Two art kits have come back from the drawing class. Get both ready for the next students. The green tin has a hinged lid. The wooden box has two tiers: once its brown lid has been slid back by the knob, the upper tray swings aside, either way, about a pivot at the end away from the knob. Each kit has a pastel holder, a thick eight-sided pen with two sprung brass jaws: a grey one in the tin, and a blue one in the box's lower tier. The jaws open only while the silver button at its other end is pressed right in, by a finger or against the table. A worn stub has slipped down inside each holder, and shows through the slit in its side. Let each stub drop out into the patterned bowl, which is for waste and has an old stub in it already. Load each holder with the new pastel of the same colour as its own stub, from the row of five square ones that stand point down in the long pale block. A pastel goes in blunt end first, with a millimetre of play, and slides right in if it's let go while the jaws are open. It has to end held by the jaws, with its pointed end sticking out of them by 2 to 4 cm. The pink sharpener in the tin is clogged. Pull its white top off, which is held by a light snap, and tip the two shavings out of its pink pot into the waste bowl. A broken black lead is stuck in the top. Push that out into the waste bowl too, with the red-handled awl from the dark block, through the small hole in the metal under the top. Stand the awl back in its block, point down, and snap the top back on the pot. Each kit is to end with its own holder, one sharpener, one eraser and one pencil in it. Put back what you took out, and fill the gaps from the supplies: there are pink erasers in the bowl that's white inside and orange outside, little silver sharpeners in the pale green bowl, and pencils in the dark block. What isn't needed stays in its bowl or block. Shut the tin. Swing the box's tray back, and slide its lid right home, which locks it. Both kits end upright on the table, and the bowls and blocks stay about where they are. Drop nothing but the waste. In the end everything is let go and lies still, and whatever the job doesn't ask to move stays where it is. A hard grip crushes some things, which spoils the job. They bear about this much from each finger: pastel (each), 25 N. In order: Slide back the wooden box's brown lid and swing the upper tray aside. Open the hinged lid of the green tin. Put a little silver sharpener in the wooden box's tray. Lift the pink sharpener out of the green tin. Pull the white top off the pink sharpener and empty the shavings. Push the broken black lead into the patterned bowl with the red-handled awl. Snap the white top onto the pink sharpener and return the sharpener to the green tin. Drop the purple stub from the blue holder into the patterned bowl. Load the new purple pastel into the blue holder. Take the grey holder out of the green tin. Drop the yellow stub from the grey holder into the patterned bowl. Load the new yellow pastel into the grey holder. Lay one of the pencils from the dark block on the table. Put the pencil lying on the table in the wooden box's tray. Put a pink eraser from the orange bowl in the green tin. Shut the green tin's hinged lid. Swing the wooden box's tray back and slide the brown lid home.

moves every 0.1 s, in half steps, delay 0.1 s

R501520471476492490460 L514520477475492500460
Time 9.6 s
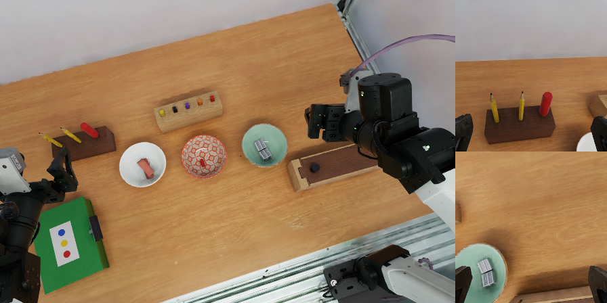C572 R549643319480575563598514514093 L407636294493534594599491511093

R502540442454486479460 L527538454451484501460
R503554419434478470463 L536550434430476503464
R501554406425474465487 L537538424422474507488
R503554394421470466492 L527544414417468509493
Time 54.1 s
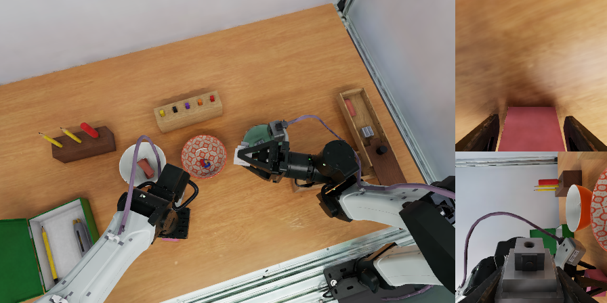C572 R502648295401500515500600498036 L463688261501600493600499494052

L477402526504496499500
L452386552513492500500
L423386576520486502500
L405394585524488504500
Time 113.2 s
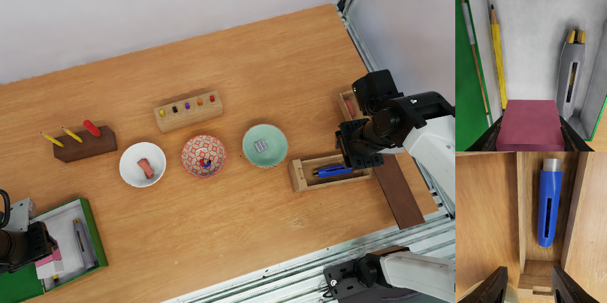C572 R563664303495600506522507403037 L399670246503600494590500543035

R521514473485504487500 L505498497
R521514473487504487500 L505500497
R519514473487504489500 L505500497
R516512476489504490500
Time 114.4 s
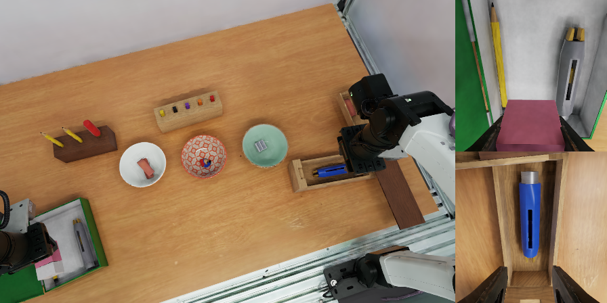C572 R566666300501600499520498402037 L399669246503600494590500543035

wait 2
R499516504 L496514499
R498532506 L493530496
R498548508 L495536496
R496556513 L490534505
R494556519506498502500 L486528512
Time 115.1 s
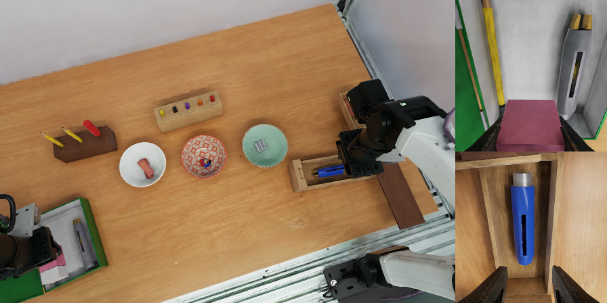C572 R567671298502600496520496402037 L401672243505599491590499543035

R495554522508498502500 L484528516505500504490
R495548523510498503500 L485542514
R495542523510498503500 L486550512
R493534521508498502500 L488556511
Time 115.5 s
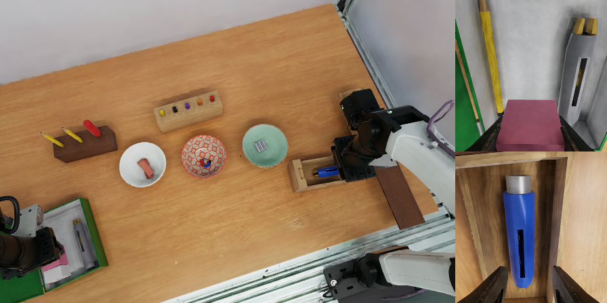C572 R567679298502600496519496402037 L401676244504600493590499543035

R493524521508498502500 L486548512
R495524517508498502500 L485542514
R496524513506498502500 L486536512
R494524511 L489536509
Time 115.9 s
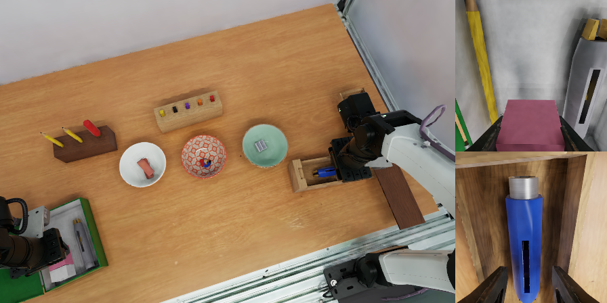C572 R567683298501600497519497402037 L401681244504600493590499543035

R494520511 L489532507
R496520511 L489532507
R498520508 L489530507
R496522505 L492532504
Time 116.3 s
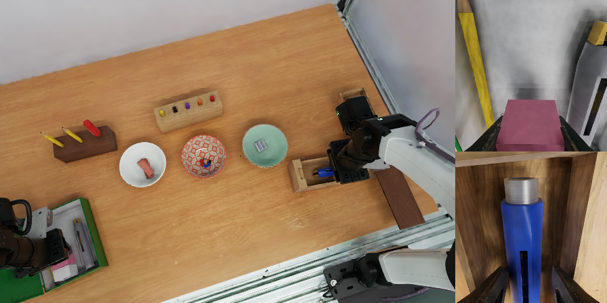C572 R567685298501600497519497402037 L401684243504600493590499543035

R496516507 L492526506
R495510509 L492522506
R496506507 L489518507
R496506505 L489516507
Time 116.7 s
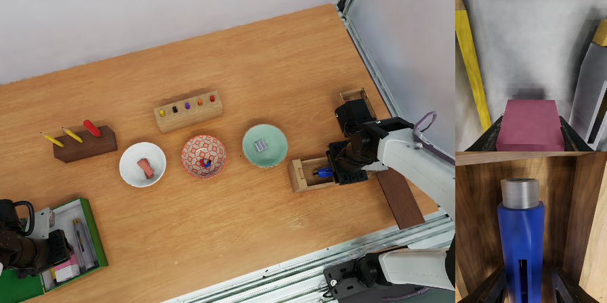C572 R567687298501600498519498402036 L401685243504600493590499543035

R496504505 L492516506
R496504507 L492516504
R498504506 L492514504
R498502506 L493508502
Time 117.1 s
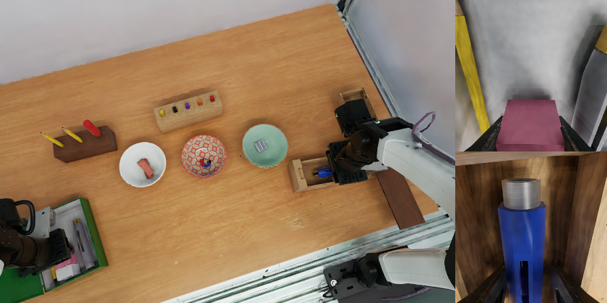C572 R567687298501600499519498402036 L400687244504600493590499543035

R499500504 L495502503
hold
hold
hold
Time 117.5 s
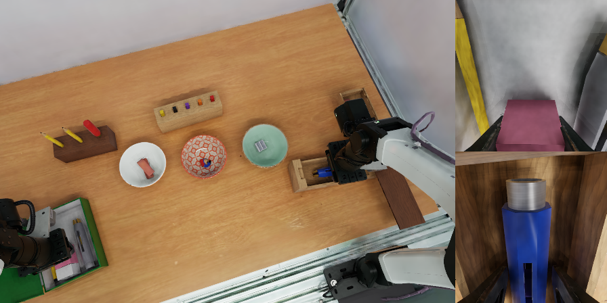C572 R567688299501600499519499402036 L400687244504600493590499543036

hold
R500500500500498500478 L498502499499500502514
R500500500500498500478 L498502499499500502510
R500500500500498500486 L498502499500500500508
R498500499500498500491
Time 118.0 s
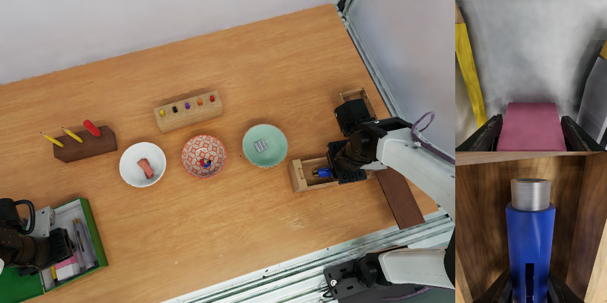C572 R567688299501600499520499402024 L400687244504600494590499543046

R498500499500500500491 L503498497
R500500500500500500491 L503498499
R500486500 L503498497
R500472500 L503498499
R500438500 L503496499
R499404502 L503492499
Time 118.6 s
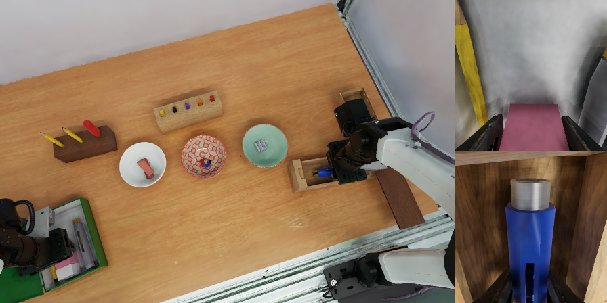C572 R567687299501600498520498402024 L399688244504600494590499543046

R491378510508494501490 L503458499
R484372505513488500490 L503424499
R461386498524466491490 L513394511506500500500
R437400492535444484490 L522376524515498500500
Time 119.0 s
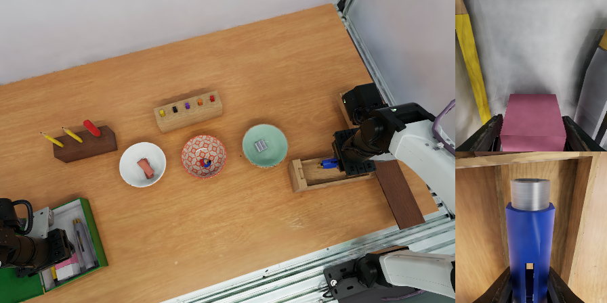C572 R565673301500600503523503403024 L400684244505600493590499543046

R419408497547430477490 L566382549528496497500
R414410512558426477490 L610392571540492488500
R418414526565428475490 L636400588549492478500
R414416540571430475490 L636400598554488469500
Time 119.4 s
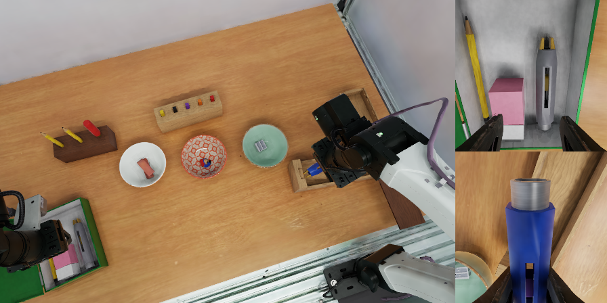C572 R551663297504598521557515419024 L408668251503600506591495540046

R410418545577432476490 L632398605556488463500
R405418547579432477490 L632396612557490460500
R397422547586436475490 L635390621558494456460
R390424547588440474490 L636382628560496452460
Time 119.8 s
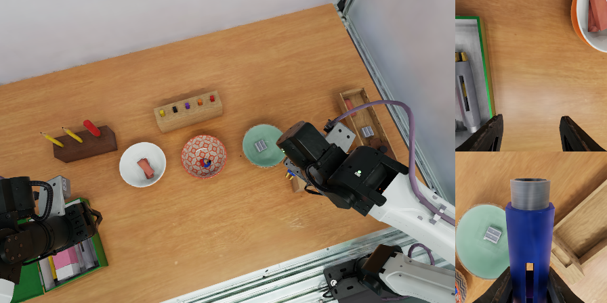C572 R536655299500587549585526455024 L428658263517595526589474537037

R382426546594442476490 L635374629557502447471
R375424548595446478490 L637372630554506442500
R360430550600452482490 L637372628549514438500
R344430549604458483490 L641380625545518437500
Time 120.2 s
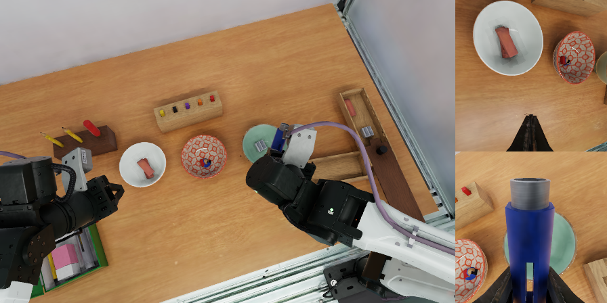C572 R519652300488565575598521498024 L447645279536582545582449527000

R330434544606464490490 L646378622540526435500
R323430540608468497490 L651370620538532434500
R331442536601476505490 L632392605533528443500
R336458527597482512490 L612422584527524454500
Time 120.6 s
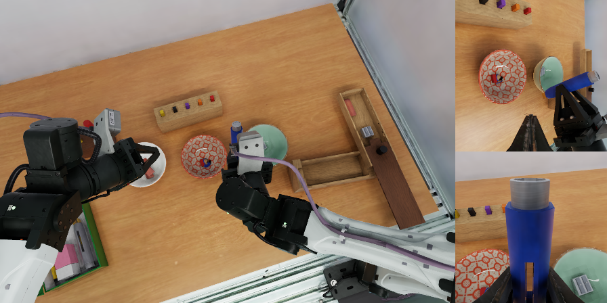C572 R498654305475538589597503526024 L466635296560563550567427511000

R372476518577488514490 L582462553521516469500
R407488510561494520490 L562480543517510478500
R440472504546498525490 L546480534518506485500
R463446503534502532490 L536484524514506488500
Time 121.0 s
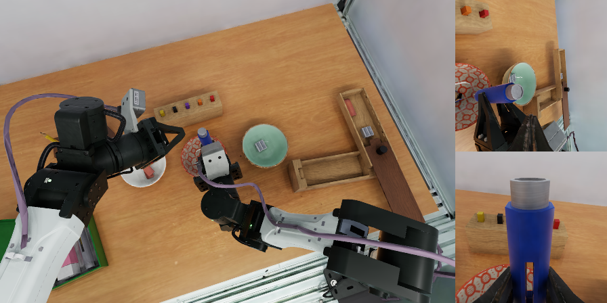C572 R483665307468518593593487535024 L477634304570552549559419504000

R480412504524504537490 L526486517512504489500
R484408503517504537490 L521486513509504490500
R485428500513502531490 L520484509509504492500
R485440500510502526490 L518482508509504492500
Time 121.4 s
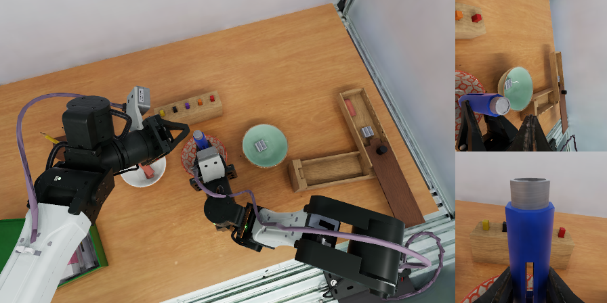C572 R481663308467509594593488534024 L478635306570550550557418502000

R485444500509502524490 L519482506507504492500
R486448498508502521490 L519482506507504492500
R488456498507500519490 L517484505506506494500
R492470498504500514490 L511488504504504495500
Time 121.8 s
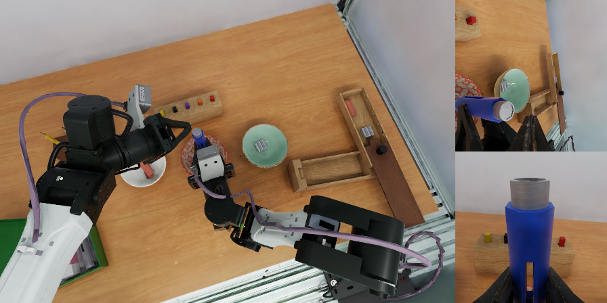C572 R480659308467504594594493533024 L480633307572548551556417500000

R498482499501500509490 L506494502
R500488500 L502494501
R498494499 L500494500
R500494500 L500496500
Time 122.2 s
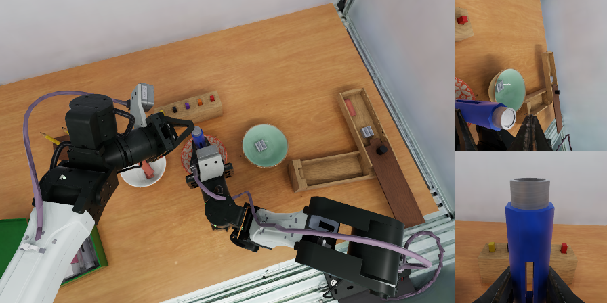C572 R480656308468501595595496532024 L481633307573546550554416498000

R498496499
R500496500
R500496500
R500496500
R500496500
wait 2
R498504499
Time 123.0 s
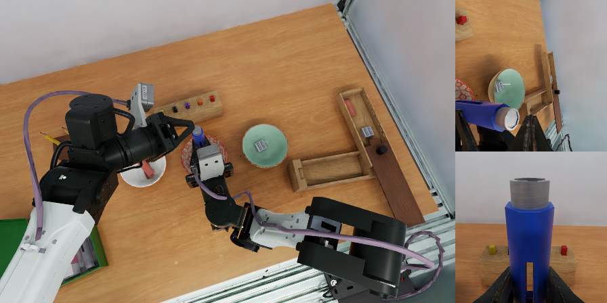C572 R480655308468501595595497532024 L481633307573546550554416498000

R498506499
R498504499
hold
hold
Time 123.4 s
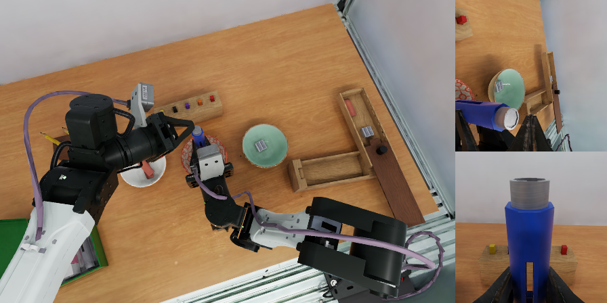C572 R480655308468501595595497532024 L481633307573546550554416498000

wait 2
R500508500499496502490 L504514501
R503512499496494505490 L510532503
R503520499497494503490 L513546504
R504526499 L513558506
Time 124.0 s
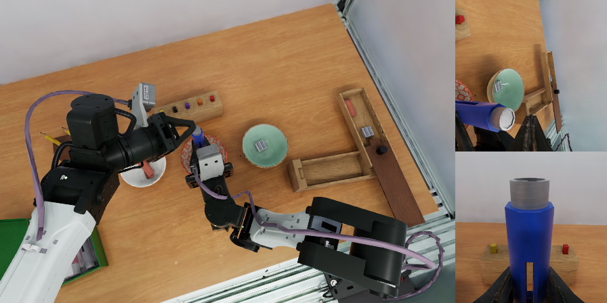C572 R479656308467502594594498534024 L482633307574545550554416497000

R506528500 L506556508
R508524501 L501554511
R510522501 L497546510
R510520501 L496546507
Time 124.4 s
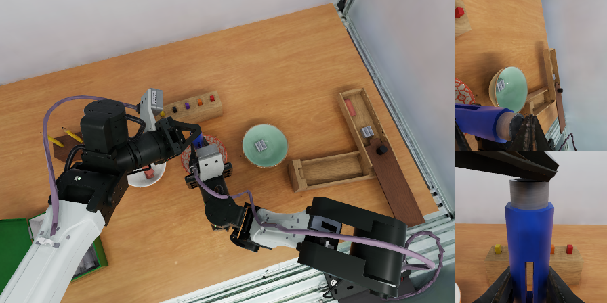C572 R479655308465501594594500535024 L484637307574545549554416496000

R510520501 L494546504
R510518501 L491552501495496503500
R510514501 L489556501493496502500
R510512501 L490560499491496501500
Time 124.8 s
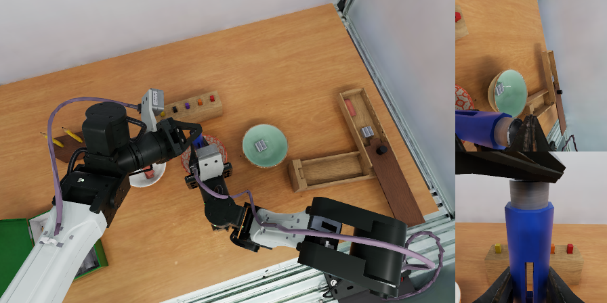C572 R478656307465502594594499535024 L484638308575543551553416493000

R510508501 L488564498491496503500
R510506501 L490562497489496503500
R510504501 L490558497489496503500
R510502501 L491556495489496503500
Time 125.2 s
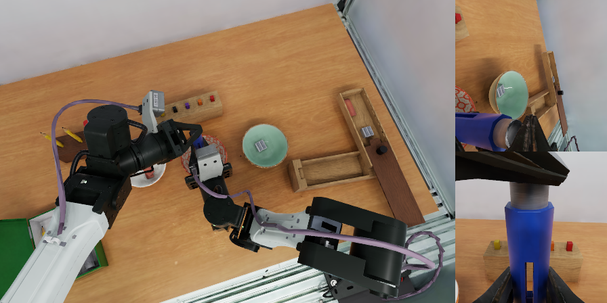C572 R479657307465503594594498535024 L484639308575542551553416492000

R510500501 L489554494486496504500
R510498503 L489554496486496504500
R510496503 L489550496486496504500
R507492504502502507490 L490546497489496503500
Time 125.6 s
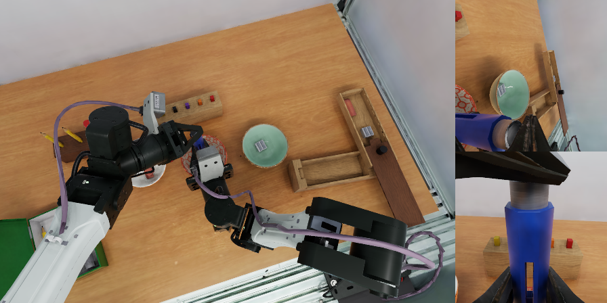C572 R479658307464504593593496536024 L485641308575542551553415492000

R501486503502502507490 L490540497491496503500
R501484503503502509490 L490534497491496503500
R499482502503502509490 L490532497488496505500
R499482504503502509490 L490532497488496505500
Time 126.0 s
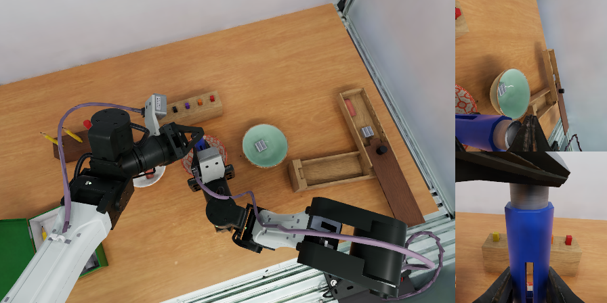C572 R480659307464505593593495536024 L485642307576541550552415491000

R499482504503502509490 L490530497488496505500
R499484502503502509490 L490528497491496503500
R497482501503502509490 L490524497491496503500
R499484502503502509490 L490522497491496503500
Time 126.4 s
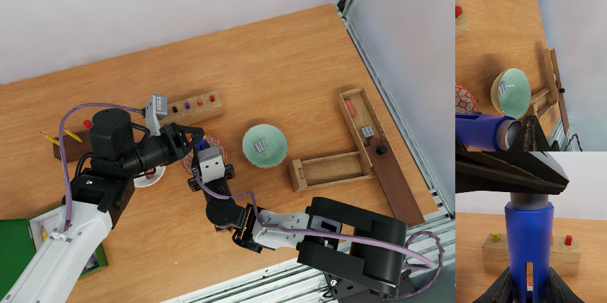C572 R480659307464505593593496536024 L485642308576542550552415491000

R501486504502502507490 L490522497491496503500
R501486503502502507490 L490522497491494503500
R499486502503502505490 L490522497491494503500
R499486502502502507490 L490522497491494503500
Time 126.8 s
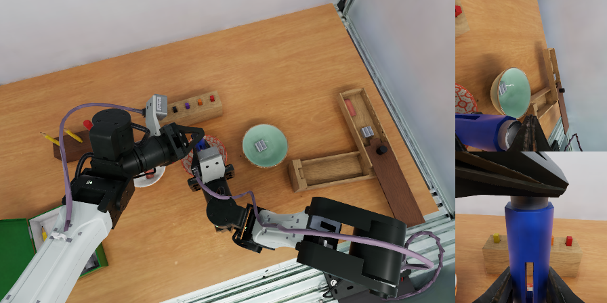C572 R479659307464505593593496537024 L485642307576541550552415491000

R499486502503502505490 L490522497491496503500
R499486502503502505490 L490522497492496506500
R499486502503502505490 L490522497492496506500
R499488502503502505490 L490522497492496506500
R499488502503502505490 L490522497492496506500
R499488502 L490522497492496506500
R501490503 L490522497492496506500
R501490503 L490522497490496505500
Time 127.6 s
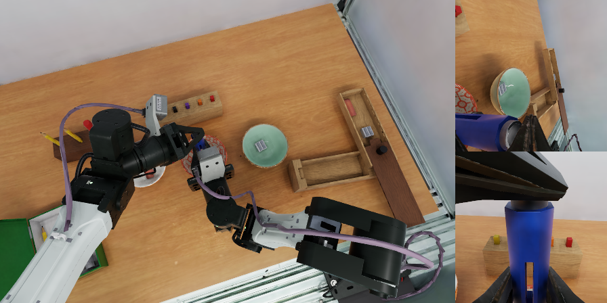C572 R479659307464504593593497536024 L485642308576541550552415491000

R500492500 L490522497490496505500
R500492500 L490524497490496505500
R500492500 L490524497490496505500
R501492503 L490524497490496505500
R502492501 L490524497490496505500
R500494500 L490524497490496505500
R500494500 L490524497490496505500
R500494500 L490524497490496505500
R500492500 L490524497490496505500
R500494500 L490524497490496505500
R500494500 L490524497490496505500
R495482517 L487508515490496505500
R490470532500500506490 L482494530490496505500
R483462547500498506490 L477486545490496505500
R478464550501496504490 L470488549490496505500
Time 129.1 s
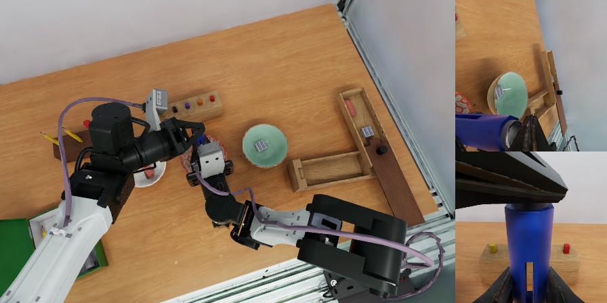C572 R479655310467502594594499533024 L486639311577540550551415490000

R471476550498490499490 L463500551487496506500
R466484552497488497490 L458508554487494506500
R463496557497488495490 L453518561487494508500
R457506562497488495490 L450528564487494508500
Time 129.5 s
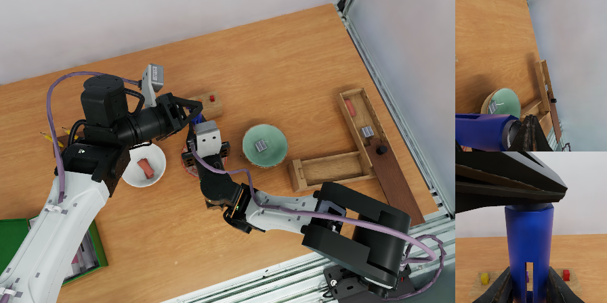C572 R477649320469500595595502531024 L484634320577539550550414490000

R456514564496486494490 L448536565487494508500
R458514558496486494490 L449536561487494508500
R464510541496486494490 L456532545489496507500
R466506533497486497490 L461526536491496508500
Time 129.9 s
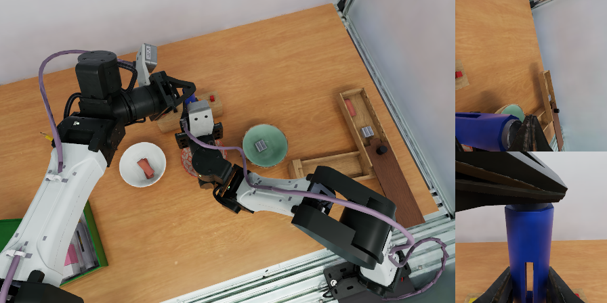C572 R474650330470501595595501530024 L480635330577540550551414492000

R469504526496486499490 L463526530491496508500
R471504526498486499490 L466524529492496506500
R474504523498488499490 L467524525492496506500
R475504519498488499490 L468524521492496506500
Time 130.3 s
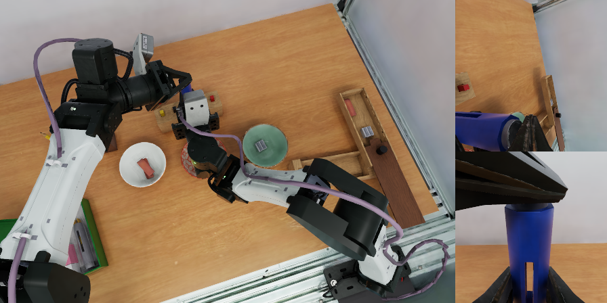C572 R471651335469501595595500531024 L478635336576541550551414492000

R477502512498488499490 L472522514494496506500
R478506510498488499490 L473526512494496506500
R480510508498488499490 L475530511494496506500
R480514510498488499490 L475534513494496506500
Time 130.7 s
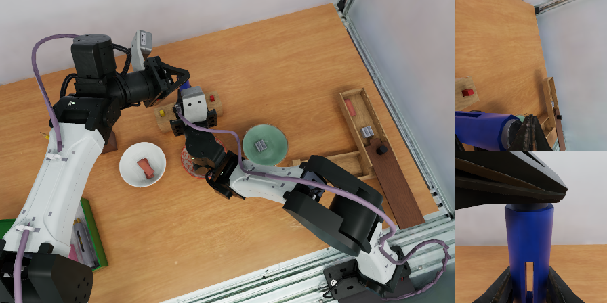C572 R470651338469501595595500531024 L477636338576542550551415493000

R482514509498488499490 L477534512494496504500
R484506505497488501490 L479526508496496505500
R484498503499488502490 L479518506496498505500
R485494501499488502490 L480514504498498506500
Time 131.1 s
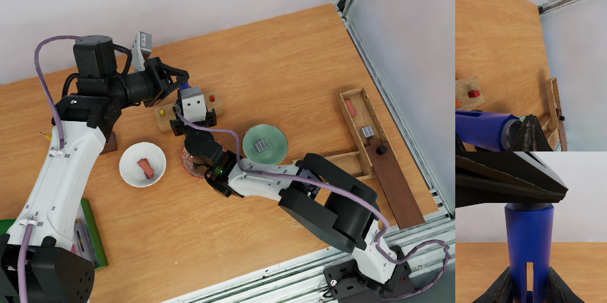C572 R470654338469502595595499531024 L476638339576543549552415495000

R485494501499488502490 L480514504
R485496501499490502490 L480516504498498506500
R487494502499490502490 L482514503
R491496501499494502490 L487514502
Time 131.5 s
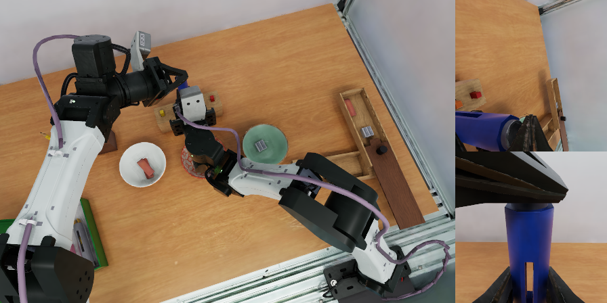C572 R469654339466502594594499534024 L475638339576543550552415494000

R494496500 L489516503495498503500
R498498499 L491516501495498503500
L491516501495498503500
L492516499495498503500
